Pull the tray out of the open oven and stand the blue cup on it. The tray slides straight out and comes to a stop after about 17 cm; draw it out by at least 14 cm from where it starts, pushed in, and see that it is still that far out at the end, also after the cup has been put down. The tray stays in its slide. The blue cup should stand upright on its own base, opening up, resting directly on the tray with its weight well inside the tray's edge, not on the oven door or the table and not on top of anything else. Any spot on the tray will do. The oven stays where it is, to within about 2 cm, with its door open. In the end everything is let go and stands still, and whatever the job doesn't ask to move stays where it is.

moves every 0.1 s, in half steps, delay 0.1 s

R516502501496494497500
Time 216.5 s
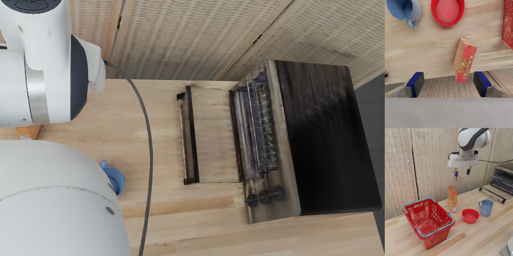C564 R478670325500600505600500497080e501569215

R530504502495490496500
R573510506489478488488
R598514506485466483488
R624516509480460479483
R627516511480458479489
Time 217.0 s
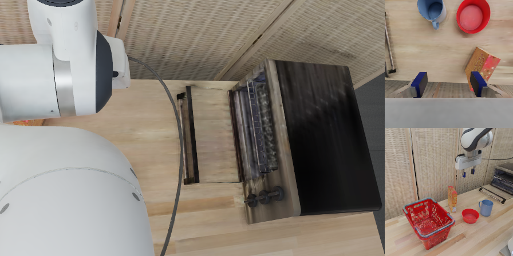C564 R495673325510599497598491517067e502569218

R631516510479456477484
R631518510480456479488
R631516510480456479483
R631516510480456479489
R629516510479456477484
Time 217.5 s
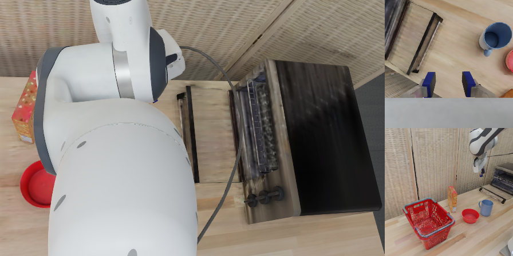C564 R525677327530595488582481554043e504570227

R632518511479456477489
R632520511480456479484
R632520511480456479489
R632522511482456478486
R630524512482456478491
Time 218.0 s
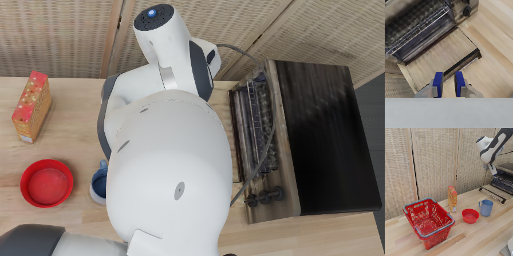C564 R563683329555582487546483587015e508574239

R632530513482454478493
R632532513480454479500
R628546513482456478495
R625554512483458480500
R609554512487470484500
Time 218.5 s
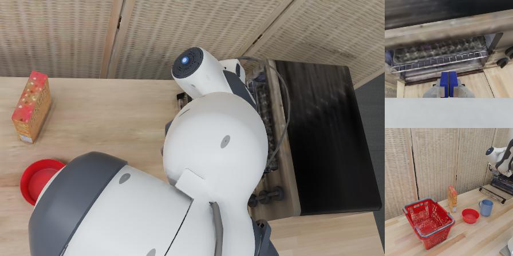C564 R593690331571570498509494599000e515579250

R599546513495482489500
R565528514499490494500
R541520510
R516506505
R505498506
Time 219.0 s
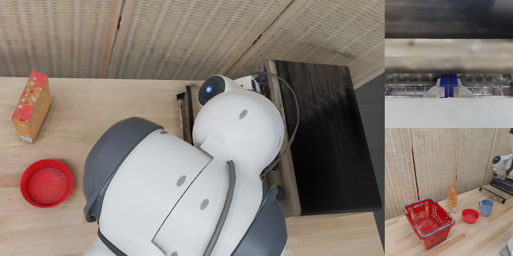C564 R615702332576564506492500600000e523590262

hold
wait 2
R505502502
R511504503
R513504503
R513508503
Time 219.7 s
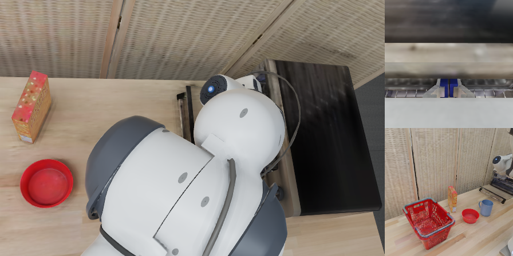C564 R616702333577564506492500600000e524591263

R510508502
R510510502
R508510503
R505512502
R505510502
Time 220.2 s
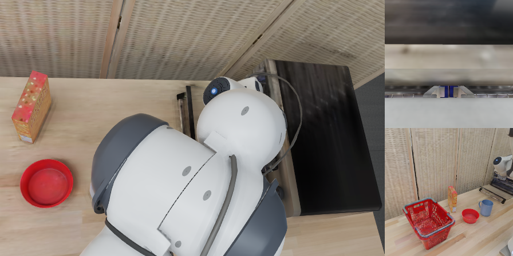C564 R618704333576564506492500600000e525593265

R505512502
R504510503
R503514501
R500518500
R500500500
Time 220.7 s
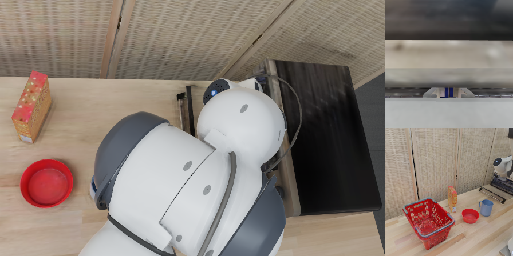C564 R619706333577564506492500600000e526594266

R500500500
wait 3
R499502498
R499504498
R492504497
R485504497
R462504497
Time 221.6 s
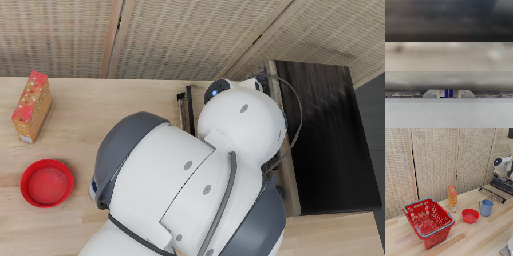C564 R619706334577564506492500600000e526595266

R445504494
R427504493
R419504492
R415504492
R415504492
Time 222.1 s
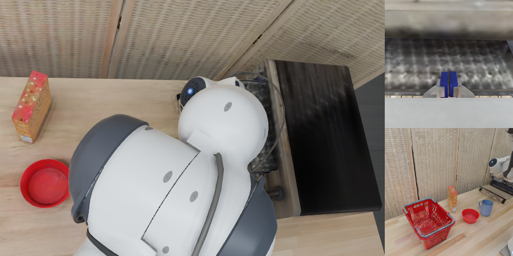C564 R604706332576564506492500600000e520589263

R417502491
R419502492
R428502492
R438502493
R460502496
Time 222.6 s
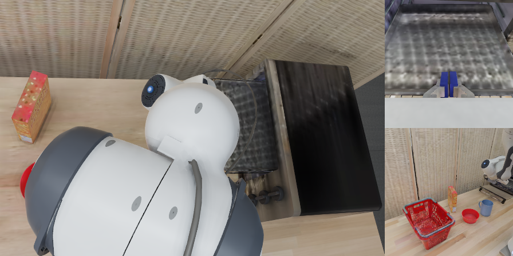C564 R584706331577564506492500600000e513584258

R473502496
R490502498
R495502498
hold
hold
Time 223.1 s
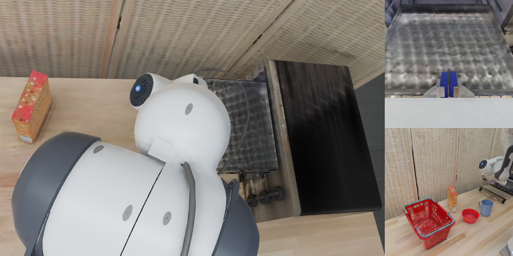C564 R580706330577564506492500600000e511583256

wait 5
R496488497499500503500
R492472497501502506500
R466452482499504521514
R442442465499504534508
R410468434499506543512
R396496419499506543506
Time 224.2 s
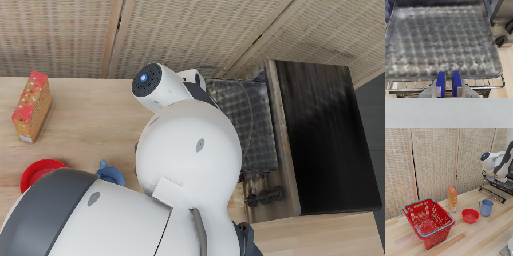C564 R571698325565576504496498600010e511576244

R386518412498506544515
R387510419499506543511
R391506419500506540514
R388510418500504540509
R389516420500504540510
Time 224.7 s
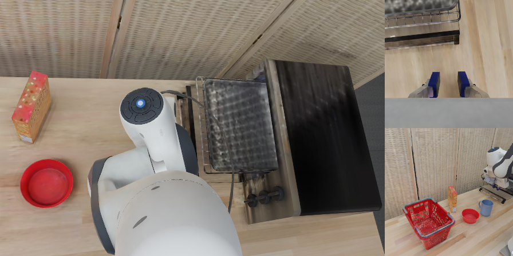C564 R542701303532595500502499600030e509570221

R390518421501504538506
R399520426500504531500
R405522434503504528500
R438514458503502519500
R462510474502500513500
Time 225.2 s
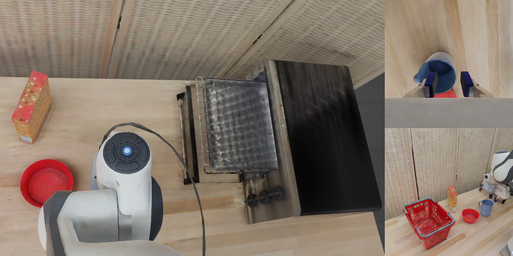C564 R517706285506600499507501600038e510569205

R488502495
hold
R505494504
R504496503
R502496504
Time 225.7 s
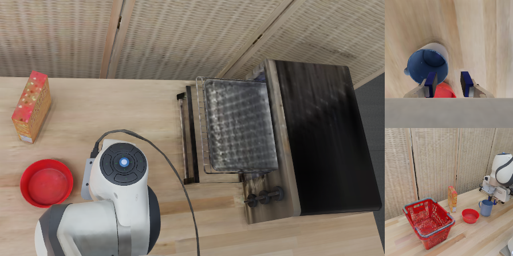C564 R512708282500600499507501600038e515571201

R502496504e496500500
R502498504
hold
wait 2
R500514500
R500526500
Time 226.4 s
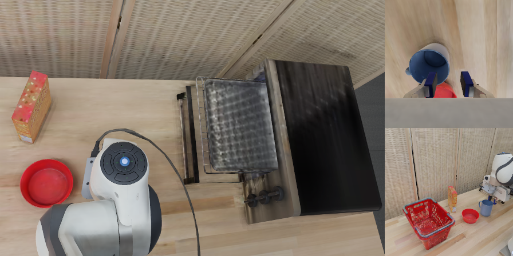C564 R512708282500600500507500600038e516571203

R499550503
R499564503
R499556503
R500540504
R500514504501502502462
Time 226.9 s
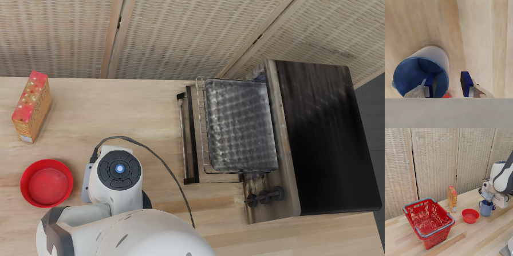C564 R512720282501600499507500600038e511570222

R501504502501502502462
R500500500502500499477
R500500500502500499495
R500500500500500500495
R500500500500500500495
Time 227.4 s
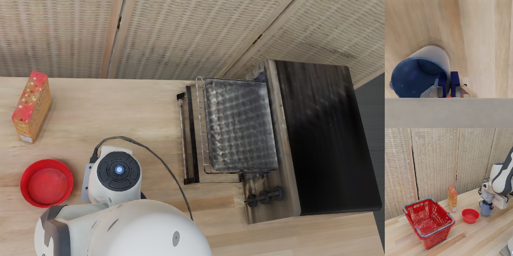C564 R512721282501600500507500600005e509570226

hold
hold
hold
hold
hold
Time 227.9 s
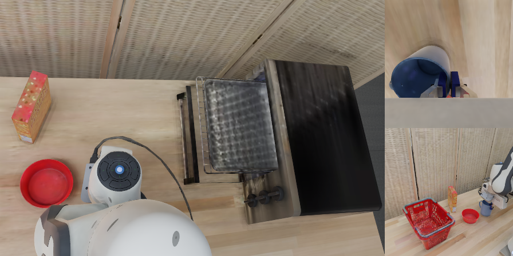C564 R512721282501600500507500600005e509570226

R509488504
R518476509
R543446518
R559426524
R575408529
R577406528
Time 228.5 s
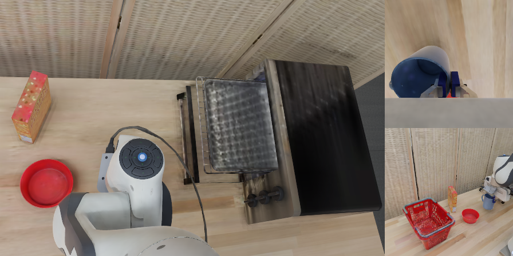C564 R522709287501600501508499600005e515570210

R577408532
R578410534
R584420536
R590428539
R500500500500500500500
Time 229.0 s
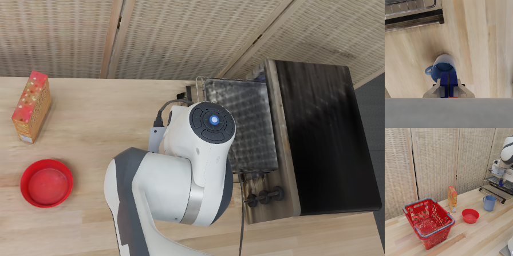C564 R541688295502600501508499600000e519573195

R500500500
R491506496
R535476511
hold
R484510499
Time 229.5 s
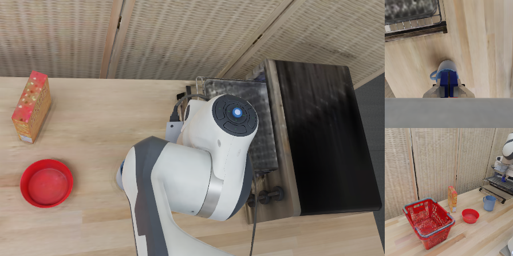C564 R547684297502600501508499600000e520573195

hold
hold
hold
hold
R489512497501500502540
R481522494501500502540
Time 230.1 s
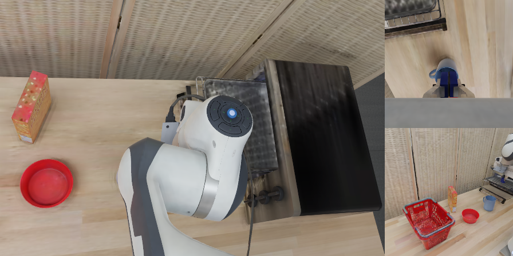C564 R546685297502600501508499600005e520572196

R458552488499500503529
R442574483498500501509
R431588479498500501500
R435584479499500503500
R457556486
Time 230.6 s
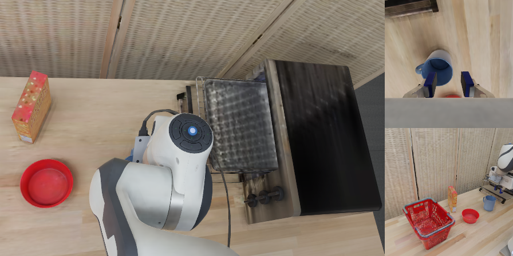C564 R535698293500600499507501600039e519571202

R472534494
R491510500
R495504498
hold
hold
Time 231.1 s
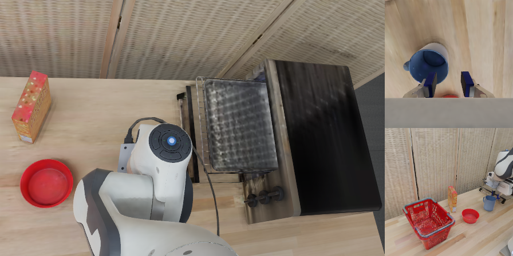C564 R529707290499600499507501600039e517570210

R500508500
R501516502
R499536503
R499546503502498499500
R499554503
R499552503
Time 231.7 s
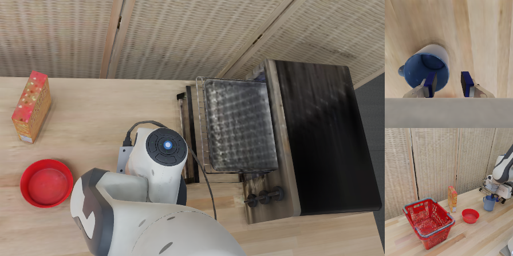C564 R529714290499600499507501600039e514570221

R499538503502500499500
R499526503
R499508503502500499461
R501500502501500502461
R500498500500500500475
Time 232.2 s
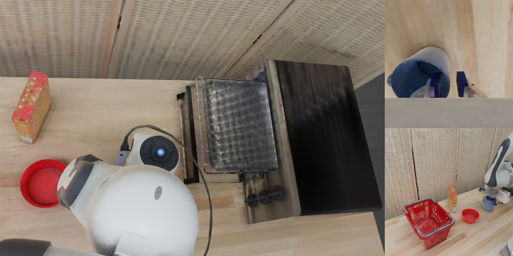C564 R529721291500600500507500600015e505572235

R499500498500500500495
R500500500500500500495
R498498501501500502495
hold
hold
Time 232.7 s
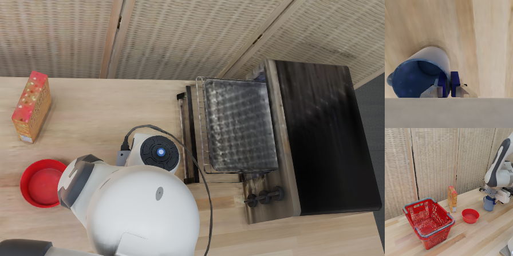C564 R529721291500600500507500600006e506572234

hold
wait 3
R508488503
R514474506
R536438513
R550414519
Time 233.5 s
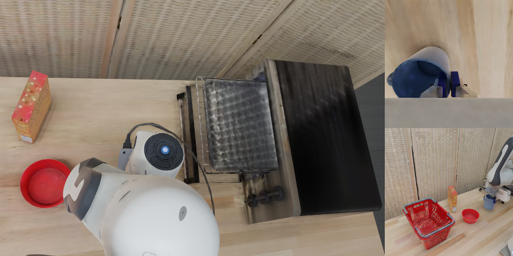C564 R530719292500600500506500600006e508571231

R567392522
R564392524
R561394527
R564396528
R581408531
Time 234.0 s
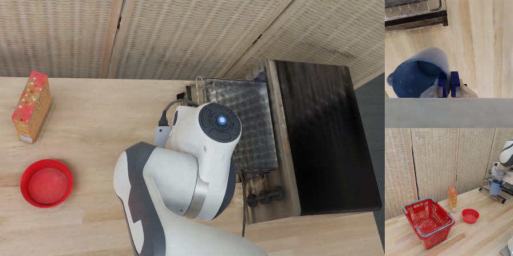C564 R544693298499600501507499600005e521572203

R590420535
R605454543
R610478549
R613508550
R607520551
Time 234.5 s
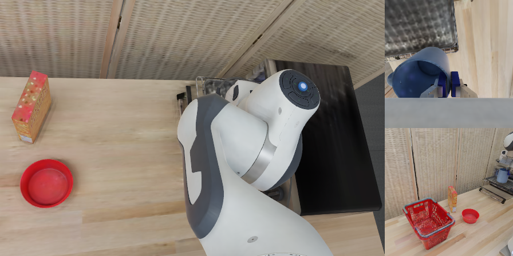C564 R572676308499600501507499600005e520572213

R588538540
R572548535
R534548518
R517534507
R501510502
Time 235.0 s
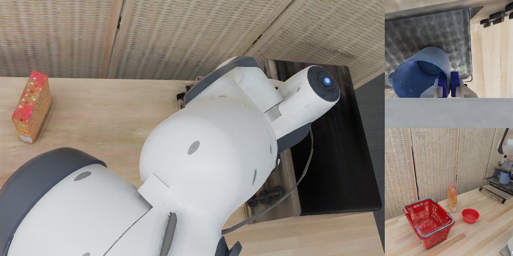C564 R589687315500600499507501600005e506578249

R501504502
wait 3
R503506501
R502512499
R500516500
R500514500
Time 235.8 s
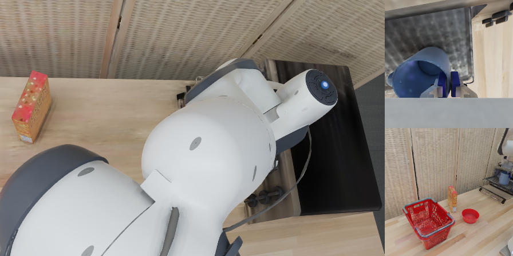C564 R589689315500600500507500600005e507578249

R500514500
R500500500
R500500500
R499498498
hold
R499498498500500500521
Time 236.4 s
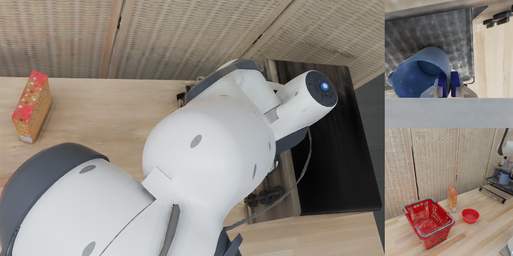C564 R589689316500600501506499600005e507578250

R499498498500500500521
R499498498500500500516
hold
hold
hold
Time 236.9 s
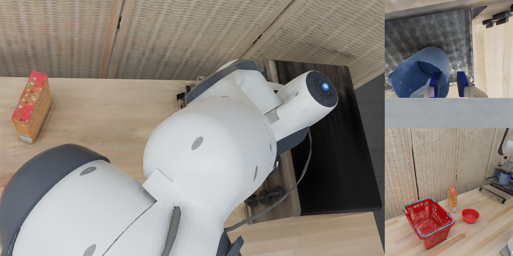C564 R589689315500600501506499600026e507578249

hold
R500484500
R500468500
R500430500
R502406499
R500416500
R499446498
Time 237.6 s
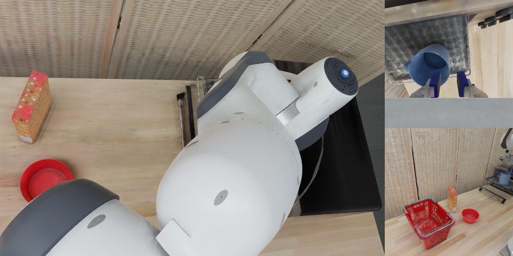C564 R589675315499600501506499600026e509574240

R500484500
R497496504
hold
hold
hold
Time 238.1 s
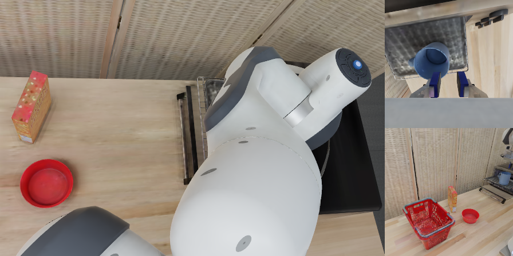C564 R589670315500600501507499600026e511573235

hold
hold
hold
hold
hold
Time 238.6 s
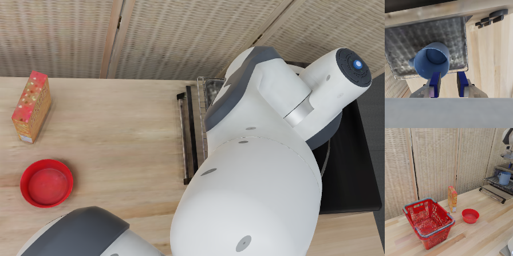C564 R589670315500600501507499600026e511573235

hold
hold
hold
hold
hold
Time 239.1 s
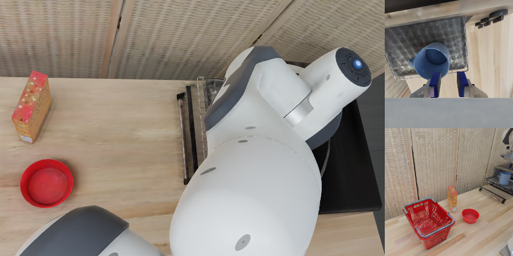C564 R589670315500600501507499600026e511573235

done
